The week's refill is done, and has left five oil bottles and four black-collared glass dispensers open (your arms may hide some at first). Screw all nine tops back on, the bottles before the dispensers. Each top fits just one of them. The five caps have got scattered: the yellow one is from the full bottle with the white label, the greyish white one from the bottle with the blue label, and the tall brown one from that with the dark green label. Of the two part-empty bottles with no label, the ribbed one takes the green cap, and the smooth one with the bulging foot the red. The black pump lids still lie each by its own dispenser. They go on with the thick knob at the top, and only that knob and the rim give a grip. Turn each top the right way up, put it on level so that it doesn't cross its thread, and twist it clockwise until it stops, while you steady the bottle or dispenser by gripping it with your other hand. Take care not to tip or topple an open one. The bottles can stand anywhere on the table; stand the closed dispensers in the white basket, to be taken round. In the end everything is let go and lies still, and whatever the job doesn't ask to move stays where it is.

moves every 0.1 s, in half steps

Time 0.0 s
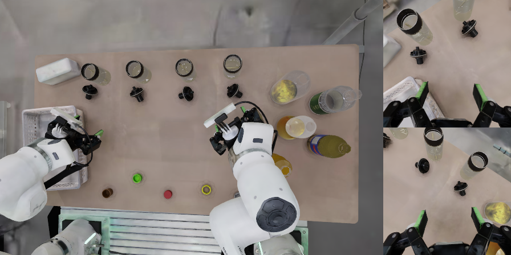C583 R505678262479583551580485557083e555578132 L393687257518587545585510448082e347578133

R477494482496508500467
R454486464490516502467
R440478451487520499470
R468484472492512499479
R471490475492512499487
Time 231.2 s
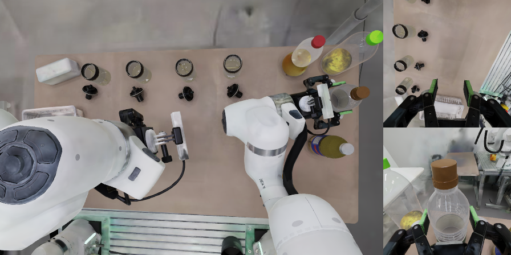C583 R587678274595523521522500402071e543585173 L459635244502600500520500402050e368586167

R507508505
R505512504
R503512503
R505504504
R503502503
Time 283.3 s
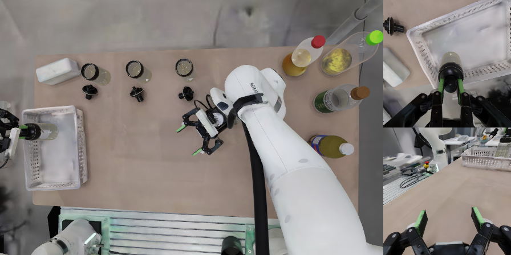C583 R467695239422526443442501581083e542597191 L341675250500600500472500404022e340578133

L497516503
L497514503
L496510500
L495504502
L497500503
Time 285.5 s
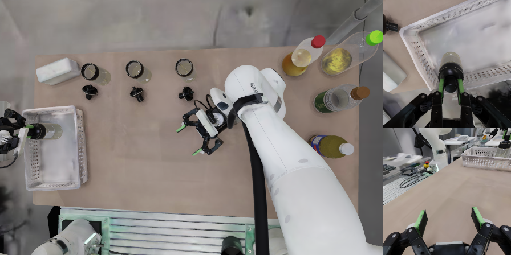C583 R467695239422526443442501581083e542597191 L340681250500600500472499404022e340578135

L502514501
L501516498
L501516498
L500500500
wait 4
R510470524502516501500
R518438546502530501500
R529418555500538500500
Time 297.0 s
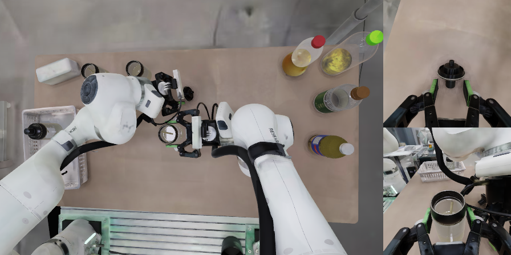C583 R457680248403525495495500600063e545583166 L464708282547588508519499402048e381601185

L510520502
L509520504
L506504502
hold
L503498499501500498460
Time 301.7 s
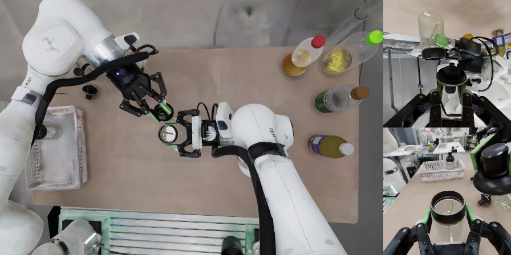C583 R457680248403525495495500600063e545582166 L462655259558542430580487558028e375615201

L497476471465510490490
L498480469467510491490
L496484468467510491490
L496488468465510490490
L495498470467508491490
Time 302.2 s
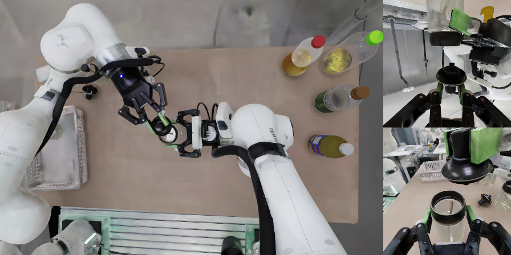C583 R457680248403525495495500600063e545582166 L461652251553513416584497553028e374623206

L496504472471508492490
L499502482481506494490
L499504493493502497490
L498510499e491504505
L498514499
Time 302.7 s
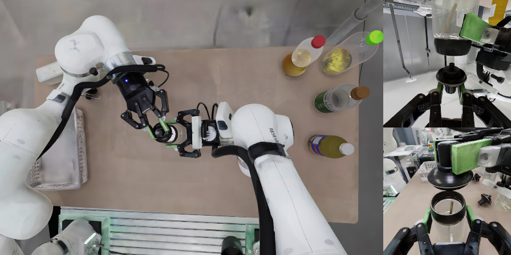C583 R457680248403525495495500600063e545582166 L460654248551502414586501551028e373626208

L499514497
L501516498498502499490
L501516498
L500510500
hold
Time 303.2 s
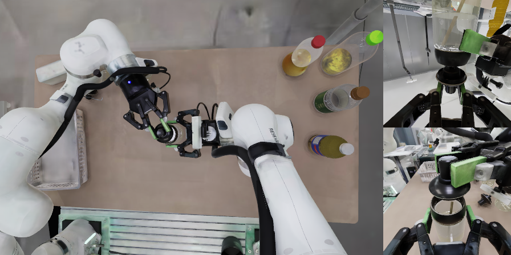C583 R457680248403525495495500600063e545582166 L460657247551501414586501551028e373627208

hold
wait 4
L503506499
L503512497
L503512497
L503512497
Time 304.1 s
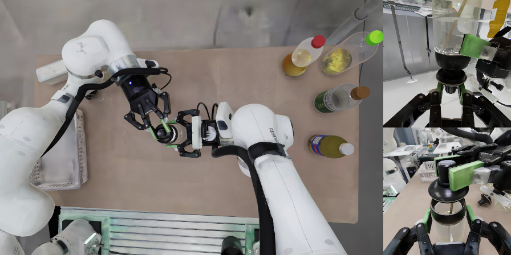C583 R457680248403525495495500600063e545582166 L460659247550501414586501550028e373628209

L503512497
L504512495
L503512497
L503514499
L502512501
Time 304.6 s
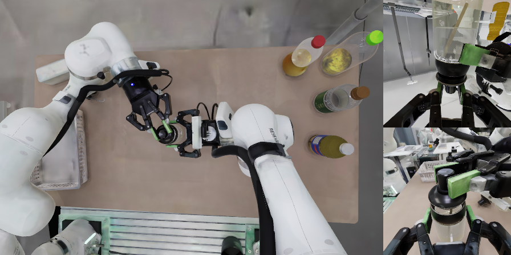C583 R457680248403525495495500600063e545582166 L461661247551501414586501551027e374628209

L503512499
L503514499
L502512501
L502514501
L500514500
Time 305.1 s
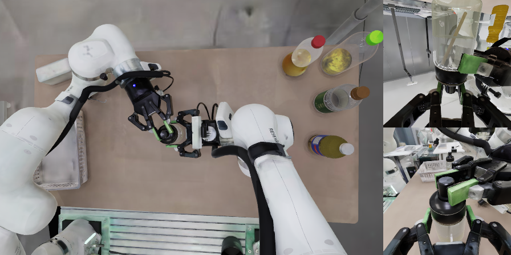C583 R457680248403525496495500600063e545582166 L461664246551501414586501551027e374629209

L500512500
L500508500
L499508502
L499508502
L499508502
L499508502
L499508502
L500508500
L500508500
L500508500500498500520
L499508502500498500520
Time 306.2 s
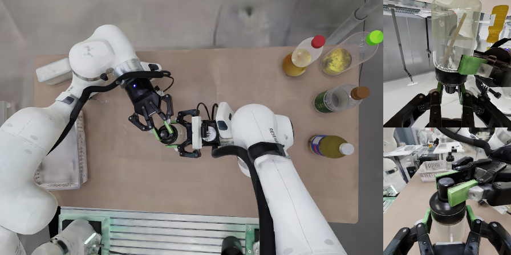C583 R457680248403525495495500600063e545582166 L461664246550501414586501550027e374629209

L499508502500498500520
L502506501502500501514
L503504499502500501505
R500504500
hold
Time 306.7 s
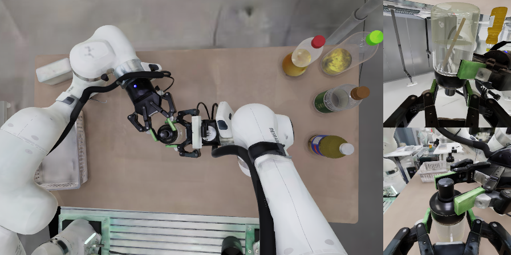C583 R457679249403525495495500600063e545583166 L461665246551501414586501551048e374629209

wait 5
L488480519502500501500
L475460539506500502500
L468450550507500505500
R500524500 L482480527515502511500
R500546500 L502506505526502515500
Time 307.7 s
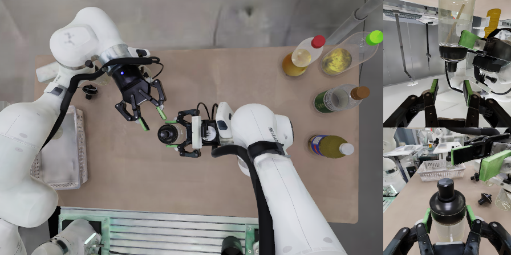C583 R457682248403525495495500600063e545583167 L456659254551511414586501551048e372631210

R500562500 L509516493535502519500
R499556502 L505510493535500519500
R499544502 L499518491533500520500
R501540503 L503524493531500519500
R502528501 L505520493534500518500
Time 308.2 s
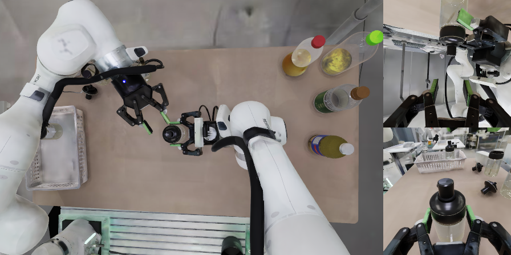C583 R456695248403525495495500600063e542587176 L457662252545542422586501550048e376618203

R501518503 L505518493534500518500
R502504501 L503518493534500518500
L503518493534500518500
L502518494534500518500
L500518494533500520500
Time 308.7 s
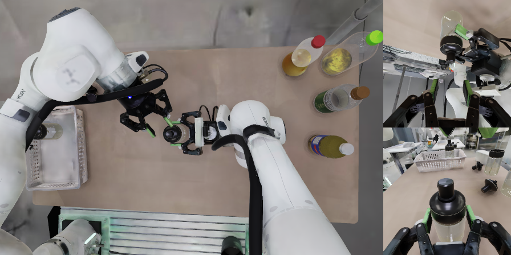C583 R456697248403525496495500600063e541588178 L458666251534573441587500550048e379603188

L503518493533500520500
L505518493534498518500
L502518494534498518500
L500516494534500518500
L502516494533500520500
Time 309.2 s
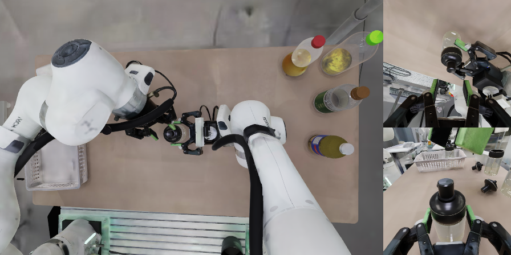C583 R457697249403525496495500600063e541588178 L459670250520592466587499549048e379593175

L504516495533498520500
L502516496534500518500
L502516496534500518500
L501510498520498510500
L503510497520498510500
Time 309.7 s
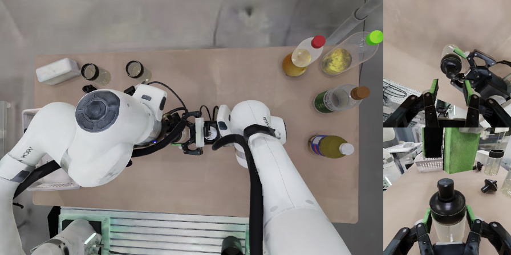C583 R457697248403525495495500600063e541588178 L460672248507599489587499549048e377588166

L498510504526500515500
L504508495521500511500
L505502493507498503500
L494500510
hold
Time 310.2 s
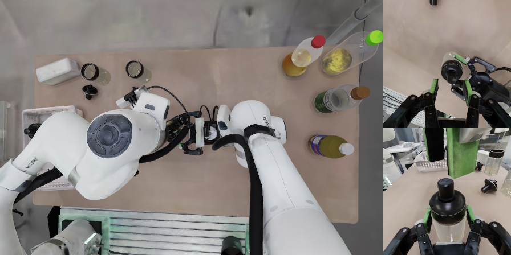C583 R457697248403525495495500600063e542588178 L459674249500600501587500549048e377587163

L509500495
L504500500
hold
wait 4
L500512500
L502522501
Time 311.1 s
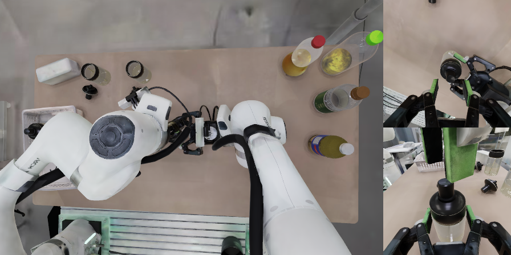C583 R457697248403525495495500600063e542588178 L460675248500600501587499550048e377587163

L502528501
L502520501
L500512500
L500512500
L500516500
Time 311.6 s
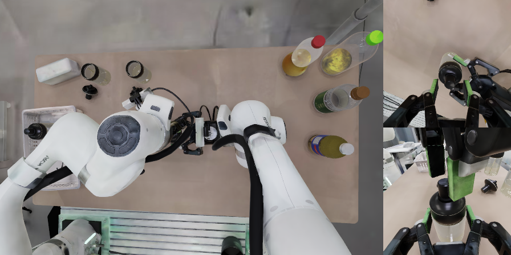C583 R457697248403525495495500600063e542588178 L460680249500600501587499550048e378588164

L500512500
L498508499
L499506497
L499506497
hold
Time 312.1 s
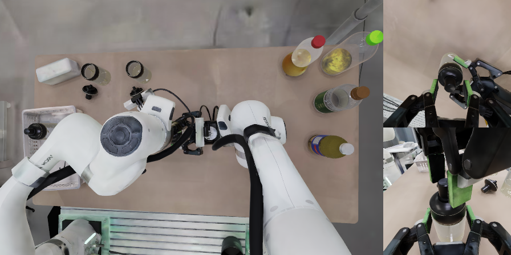C583 R457697248403525495495500600063e542588178 L460682249500600501587499550048e379588164

L500500500500502500460
L500500500499502502460
L500500500499500502460
L500500500500500500464
L500500500500500500473
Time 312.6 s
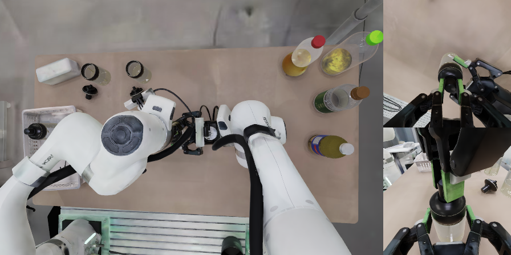C583 R457697248403525495495500600063e542588178 L460682249500600501587500549022e379588164

L498500499500500500478
L498500499500500500478
L498500499500500500478
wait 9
L500502500
hold
hold
hold
hold
hold
hold
hold
L500530500500520500490
L500534500500540500490
L500534500500556500490e505506509
L500534500497574501490e504506510
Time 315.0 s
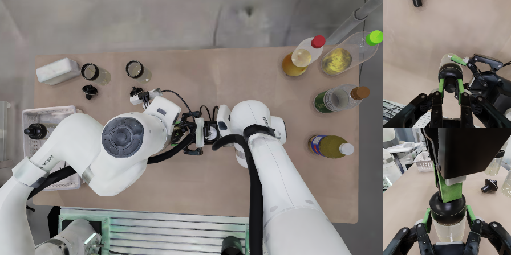C583 R457697248403525495495500600063e541588178 L460682249500600501595500531022e378588164

L500536500498596499490
L500536500499626502490e504506512
L500538500496638500490e502508516
L500536500497630501490
L500540500499652502490e503508514
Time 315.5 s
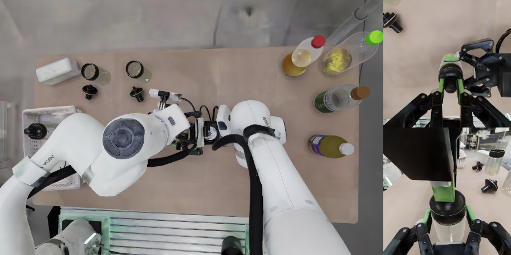C583 R457697248403525495495500600063e541588178 L460682249500600502596501473022e378588165

L500542500497670501490e501508518
L498542499497664501490
L498544499499686502490e501508518
L497544501497704501490e499508519
L497542501497696501490e499506519
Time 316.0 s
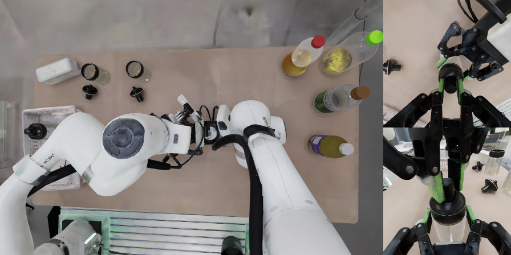C583 R457697248403525495495500600063e541588178 L461682249501600501562501422022e377588166

L497544501499698502490e499506517
L497546501497728503490e496506520
L497544503497720501490e497506518
L495538502499712502490
L500500500500500500490
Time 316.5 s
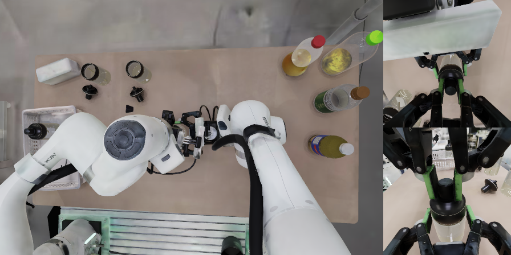C583 R457697248403525495495500600063e541588178 L462683248501600501489501401023e376588167

L500500500500500500490
L501498498501516503490
L500498500500510500490
hold
hold
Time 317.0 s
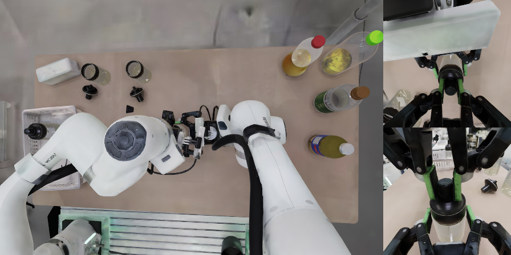C583 R457697248403525495495500600063e541588178 L462683248501600501485501401022e376588167

hold
L500502500
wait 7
L502530501
L502534501
L502530501500512500490
L500524500500524500490
L500500500500500500490
L500500500500500500490
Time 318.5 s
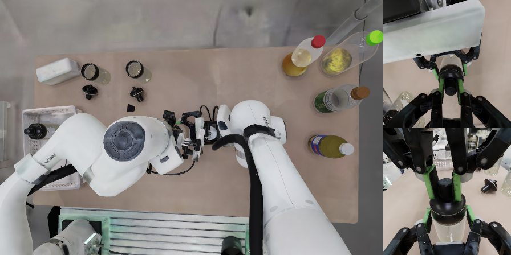C583 R457697249403525496495500600063e541588178 L462683248501600501480502402022e376588167

L500498500
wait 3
L500496500
L500492500
L500492500
L502492501
L502492501
L502492501
L502492501
L502492501
L502492501
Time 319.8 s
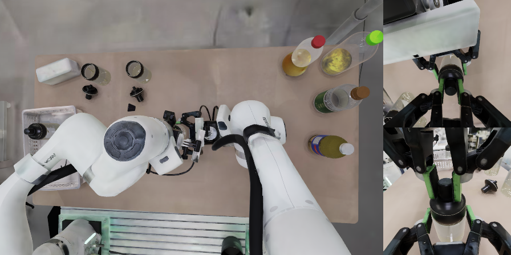C583 R456697248403525495495500600063e541588178 L462683248501600501478501403022e376588167

L502492501
L502494501
R500504500 L502496501
R500506500
R500506500
R500506500498500499520
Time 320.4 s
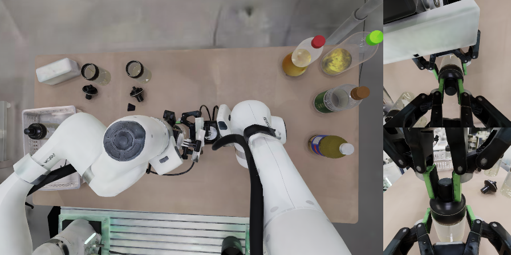C583 R457697249403525495495500600063e542588177 L462682248501600501478501403022e376588167

R500506500498500499520
R500506500501500498520
R496496500501500503514 L499506497
R497490503499500502506 L498516499
R497496501 L502508501
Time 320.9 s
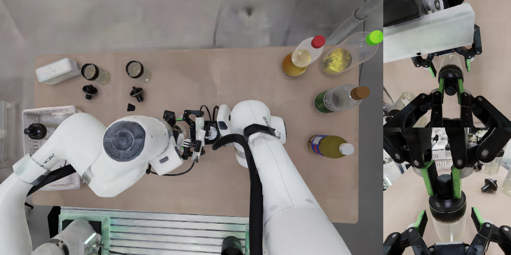C583 R457698249403525495495500600083e542588178 L462682248501600501478501403022e376588166

hold
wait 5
R526496500
R551492502
R562488502 L492472499500492500490
R553488498 L484442498500486500490
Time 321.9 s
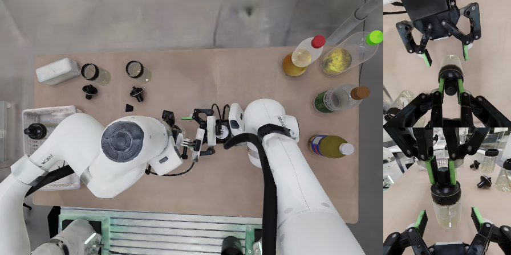C583 R465696249403525496496500600083e544587176 L462681248501600501480502402022e376588166

R534494497 L479430498500486500490
R519496497 L470448494497476501490
R507498499 L461470495497466501490
L451468493498462499490
L450460490500462500490
